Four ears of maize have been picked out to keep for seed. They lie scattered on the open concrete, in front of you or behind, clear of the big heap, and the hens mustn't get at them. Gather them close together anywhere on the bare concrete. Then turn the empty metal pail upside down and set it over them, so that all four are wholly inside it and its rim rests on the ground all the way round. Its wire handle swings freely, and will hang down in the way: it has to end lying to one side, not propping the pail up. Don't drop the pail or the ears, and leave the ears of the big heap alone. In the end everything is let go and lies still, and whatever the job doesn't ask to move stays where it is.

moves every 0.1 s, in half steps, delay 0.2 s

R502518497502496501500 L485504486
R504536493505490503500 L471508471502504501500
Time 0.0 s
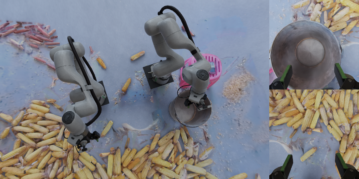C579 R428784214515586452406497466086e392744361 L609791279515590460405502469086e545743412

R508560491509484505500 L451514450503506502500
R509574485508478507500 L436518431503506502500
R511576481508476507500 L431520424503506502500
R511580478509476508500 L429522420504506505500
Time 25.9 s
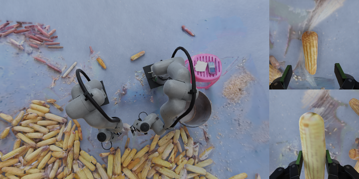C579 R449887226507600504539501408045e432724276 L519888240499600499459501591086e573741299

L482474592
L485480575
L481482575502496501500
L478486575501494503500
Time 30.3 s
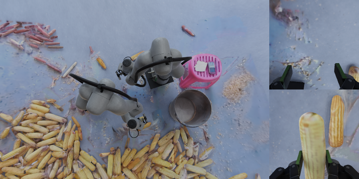C579 R507888251509600505539501408045e453730287 L487882366501600500453500588086e541722346

R551530512 L494504592
R544528508 L492504579
R536540505 L497508582
R531550502 L502510585504496498500
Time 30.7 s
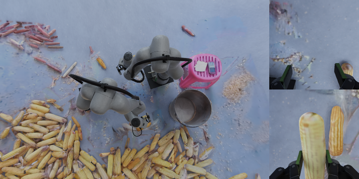C579 R513890253509600505539501408045e457733288 L489882377500600499452501588086e539722350

R529560501 L508512596504496498500
R525552497 L504512582
R521552492 L509514582
R516550489 L513514583
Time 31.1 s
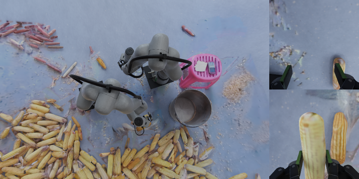C579 R516897255507600505541502409045e463737287 L492883390499600500451500587086e536723353

R513550487 L518516590502496497500
R510540487 L513514575e454522503
R510536487 L516516578
R510532487 L520518580
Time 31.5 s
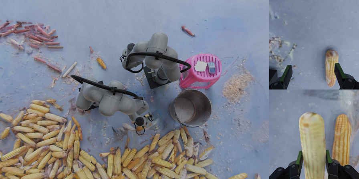C579 R517903255506600505539502408045e467742285 L497885400499600500450500587086e533724356

R510530487 L525520590
R509526489 L519518577
R509526489 L518518571501496498500
R509524489 L514518562
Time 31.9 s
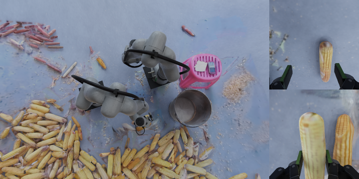C579 R517906254506600505539502408045e469744283 L503886411500600501450499586086e530726359

R508522491 L513516557
R506520490 L510516553
R506518490 L507514546
R506516490 L501514538
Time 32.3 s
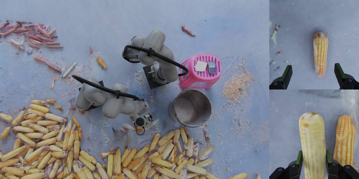C579 R518908254506600505539502408045e470746282 L506887417500600501449499586086e528727362

R506516490 L498512531
R506516490 L496512530
R505518491 L497512528
R505518491 L497512528
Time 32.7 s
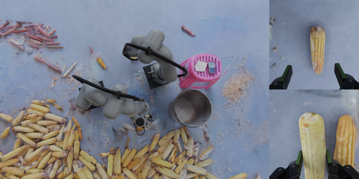C579 R518909254506600505539502408045e471747281 L508888420500600501448499586086e526728364

R505520491 L499512529
R505518491 L495510527
R505514491 L491508523
R505510491 L489508519
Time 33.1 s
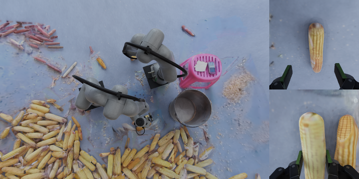C579 R518911254506600505539502408045e472748281 L510889422500600501448499586086e526729365

R505508491 L486508515
R505506491 L487508513
R504506493 L487508513
R503506495 L490508513
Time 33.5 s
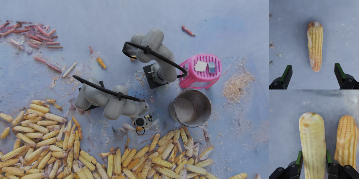C579 R518911253507600504539501408045e472749280 L510889423500600501448499586086e525730366

R501504498 L494506510
L499504506
hold
hold
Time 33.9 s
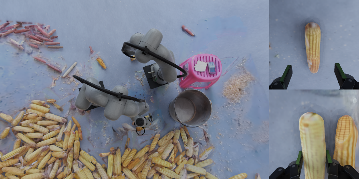C579 R518912253507600504539501408045e472749280 L509890425501600501448499585086e523731366

hold
L499496497
L499496497
L499496497
L499496497
L499496497
L499496497
L499496497
L499496497
L499496497
hold
L502498497
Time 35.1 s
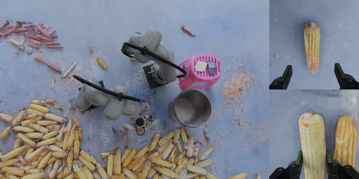C579 R518912253507600504539501408045e472749280 L508890425500600501448499585086e522731366

L504500498
L505500499
hold
hold
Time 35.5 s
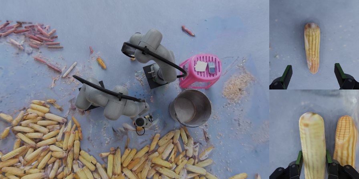C579 R518912253507600504539501408045e472749280 L508890424500600501448500586086e523731366

hold
hold
hold
R500502500498500499514 L499518502500500500490
R499502502498500499512 L500536500500500500490
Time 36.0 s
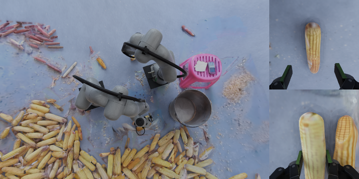C579 R518912253507600504539501408045e472749280 L509890424500600501448500586086e523731366

R499502502500500500512 L500558500500500500494
R497502505499500502506 L500576504
R495480504 L501582510503498495500
R495460504 L502584513504498493500
